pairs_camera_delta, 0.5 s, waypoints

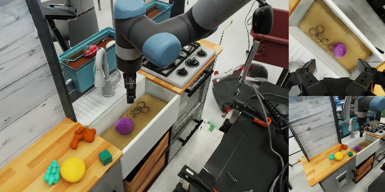R -49 -16 822, -5 68 73, 13 73 -67, 85. Camera 660, 0 -71 -70

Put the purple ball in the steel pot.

position x=-20 y=+90 z=+71 rotation rx=-0.6 ry=+10.5 rz=+13.1
